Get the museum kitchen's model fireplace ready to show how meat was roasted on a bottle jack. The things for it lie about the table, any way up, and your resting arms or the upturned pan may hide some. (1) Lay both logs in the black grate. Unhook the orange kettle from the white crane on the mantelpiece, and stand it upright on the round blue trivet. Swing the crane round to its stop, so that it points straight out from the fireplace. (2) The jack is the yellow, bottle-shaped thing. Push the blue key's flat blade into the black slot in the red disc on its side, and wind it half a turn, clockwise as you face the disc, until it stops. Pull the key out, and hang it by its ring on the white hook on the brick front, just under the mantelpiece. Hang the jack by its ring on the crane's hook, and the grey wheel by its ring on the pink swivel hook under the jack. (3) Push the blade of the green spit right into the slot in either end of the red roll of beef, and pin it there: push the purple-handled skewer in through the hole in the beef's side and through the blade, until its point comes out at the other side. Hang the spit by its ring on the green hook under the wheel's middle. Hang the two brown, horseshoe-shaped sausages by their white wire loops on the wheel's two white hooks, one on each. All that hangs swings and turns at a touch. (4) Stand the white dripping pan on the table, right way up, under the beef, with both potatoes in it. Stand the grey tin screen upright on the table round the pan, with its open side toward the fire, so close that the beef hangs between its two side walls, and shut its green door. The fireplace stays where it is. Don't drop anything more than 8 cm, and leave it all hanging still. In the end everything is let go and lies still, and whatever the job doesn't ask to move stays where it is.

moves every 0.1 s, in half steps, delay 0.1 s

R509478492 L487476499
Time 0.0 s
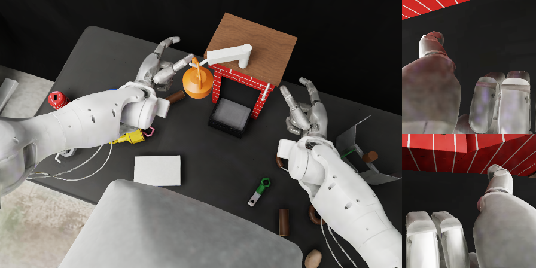C571 R559664335440497580436442450095e587623215 L488668362593504537465550580096e406615278

R517456484 L475452498
R532432469499496498500 L450428491499506503500
R542416456497492497500 L435414480496512506500
R544440431489474490500 L424440461491530515500
R535472409481456486500 L425474437487548521500
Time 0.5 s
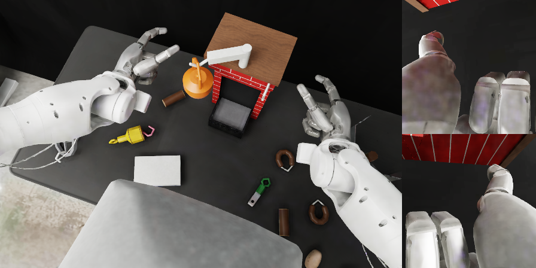C571 R565650327434500575439441447095e595614206 L478653358596509528471551581096e392604275

R535492404478450483500 L427492431486554523500
R532498403478448483500 L431498430484554524500
R530502407478450483500 L435502430484554524500
R528502408479450483500 L437502429484554524500
R525500422483456486500 L445500439487546521500
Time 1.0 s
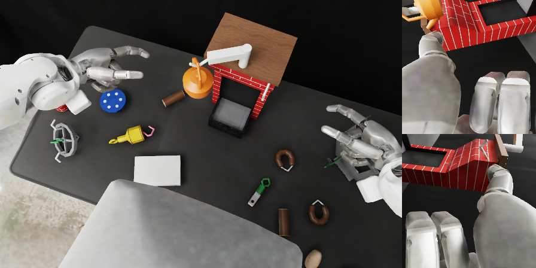C571 R572648302409524533459437434095e602601191 L460652338592530475502561579096e377591266

R522500434484462489500 L451500447488540518500
R513500453488474492500 L466502462490530513500
R510502467491482495500 L476500475495520509500
R504502483497490497500 L490500487498510505500
hold
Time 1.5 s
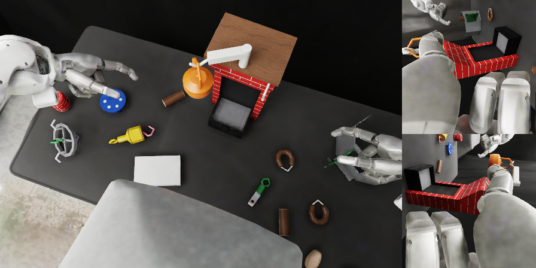C571 R576648289406534505472432432095e603598188 L450652328576538447515568571096e376588264

hold
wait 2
L501520487508500503500
L500538474517500508500
L496566456526498515500
L498584444534498518500
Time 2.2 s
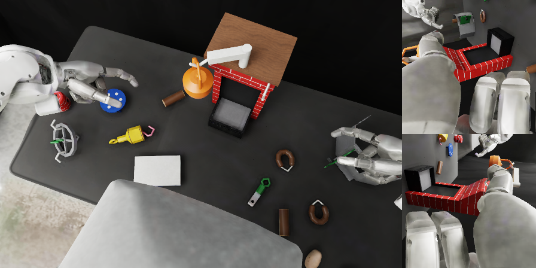C571 R576648289406534504472432432095e603598188 L450656325574544449513564575096e374588263

L497594438538498518500
L498596435539498520500
L497598432539498520500
L498598434539498520500
L498596435537498521500
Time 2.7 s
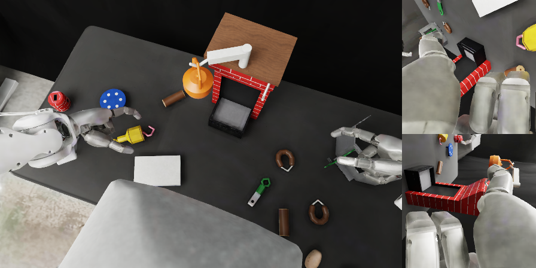C571 R576648289406534504472432432095e603598188 L449683307562574475501530595096e370591257

L501592436537498519500
L502578445530500515500
L504564453523500514500
L503546466517500510500
L502532475511500506500
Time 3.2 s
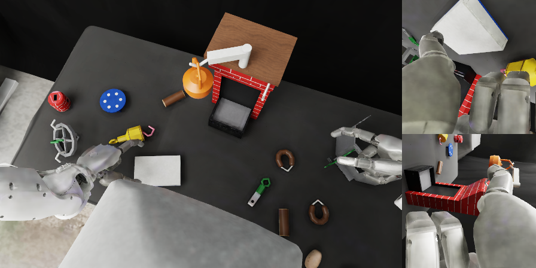C571 R576648289406534504472432432095e603598188 L449704293549587500498502600096e376600261

L502516488505500502500
L503504497e497508493
Le494504492
L497502497
hold
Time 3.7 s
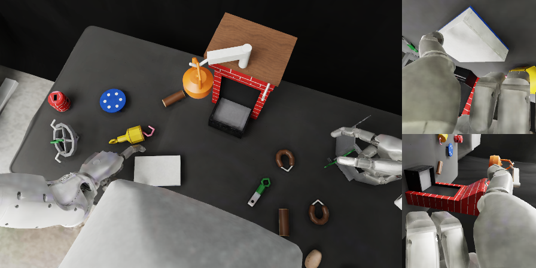C571 R576648289406534504472432432095e603598188 L449707291548588503498498600096e377604262

hold
hold
hold
L510518498
L521536498
L524540496
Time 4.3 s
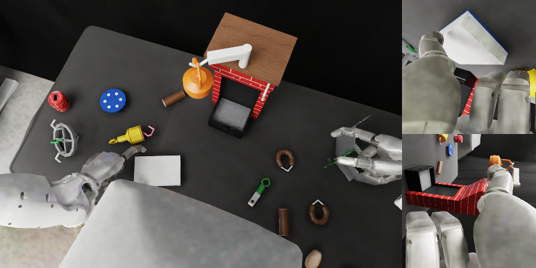C571 R576648289406534504472432432095e603598188 L450709291548588503498498600096e378606262

L523538499
L519524498e509532490
L514512498e497524482
L500510496501498502460
L499502498500498500460
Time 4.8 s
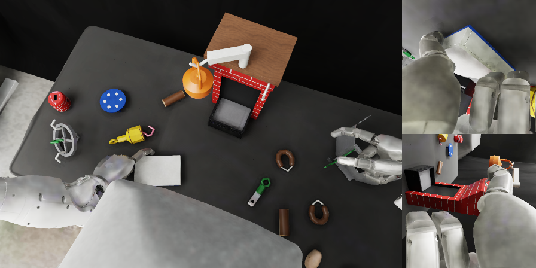C571 R576648289406534504472432432095e603598188 L455716291548588503498497600092e382613262

L499480498500500500460
L499460498500500500460
L499460503500500500460e472480480
L499466503e473484477
L494484496
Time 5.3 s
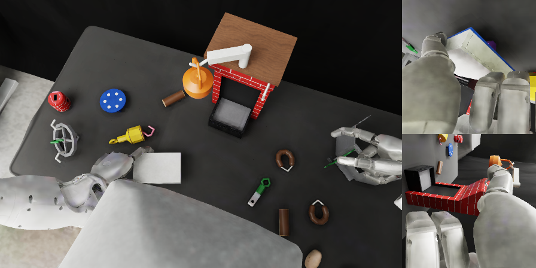C571 R576648289406534504472432432095e603598188 L455709291548588503498497600087e379610260

L498496501
L500500500
hold
R500510485492506512500 L521490489488504497490
R500518470485510526500 L545480478473510492490
R488532453477516543500 L575466468456516484490
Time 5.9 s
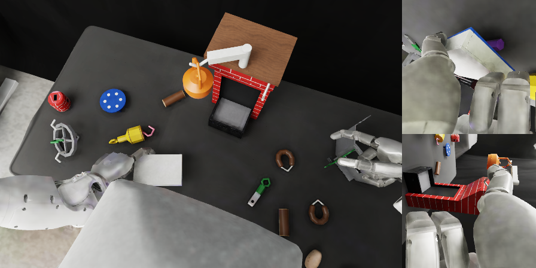C571 R576649287404528506475428435095e603598187 L458706289550587496500505600087e377608260

R479540446471522554500 L595456457446520480490
R470546445466522558486 L606450452440524478490
R464542448466522558486 L608452452438524477490
R459542450466522558469 L608452452439522479490
R456542454467522560474 L609452449440524478490
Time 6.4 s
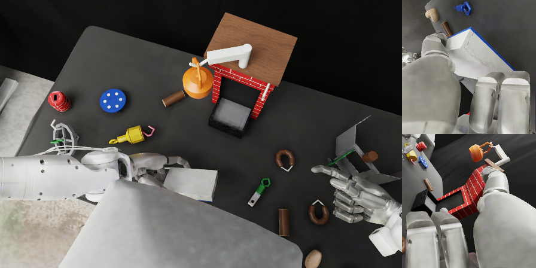C571 R570661274405481525508408461072e602601183 L483695277558560444523553581087e384610266

R447540458467522560469 L595458457447522479490
R443540459467522560481 L582464463455518482490
R439538463467522560484 L558474473468512487490
R434538468467522560493 L539482479479508492490
R429536472466522558500 L519492489489504496490
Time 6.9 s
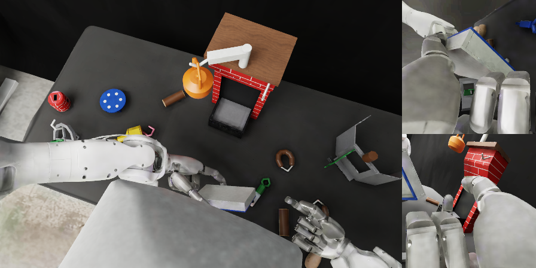C571 R556673263436447555553417482025e600609184 L504687268553522418544575549087e399617273

R426534475466522558500 L507498497
R430530478472520551500
R434524483478516544500
R449516492483512531500
R460510498487508521500
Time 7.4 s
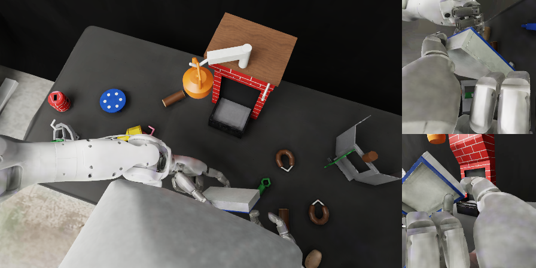C571 R538683257475443578583446487023e596620187 L506687267552520417545576547087e401618273

R480506500494504511500e491518493
R493502499e495508489
hold
hold
hold
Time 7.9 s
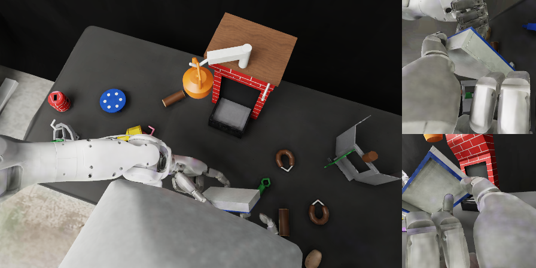C571 R534684257481444581587452487023e594623187 L506686267552519417545576546087e401618273

R499490513
R497482528
R496478532503500501500
R496478530
R494480527
R494484522
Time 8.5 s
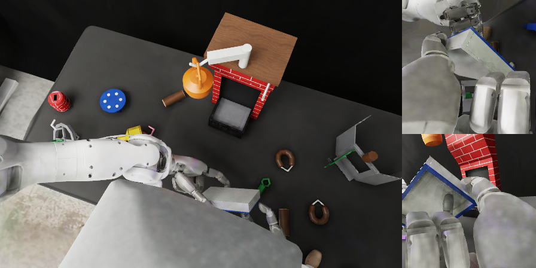C571 R533679263481444580587452487023e595622188 L506686267552519417545576546087e401618273

R498492512500500500478
R501498502500500500478
hold
hold
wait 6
L500500500500500500514
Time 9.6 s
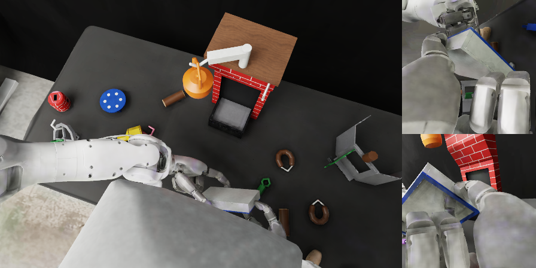C571 R532678265481444580587452487003e595622189 L506687267552519417545576546087e401618273

L500500500500500500511
L500500500500500500509
hold
hold
hold
